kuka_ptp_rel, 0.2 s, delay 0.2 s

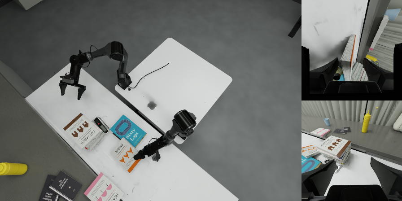R joints -41 78 -57 65 62 -95, 347 -362 244, 78 38 -50, 44 -90 0, 98. L joints -18 95 -16 11 -48 -108, 325 175 66, 81 -37 -46, 50 1 87, 67. Camera 338 294 1181, -29 -26 -92, -66 75 0

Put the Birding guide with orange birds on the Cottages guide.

R: GRIP(99.4)
L: PTP_REL {A1 0.20, A2 -1.20, A3 -0.38, A4 0.63, A5 1.90, A6 -0.77}
L: GRIP(51.2)
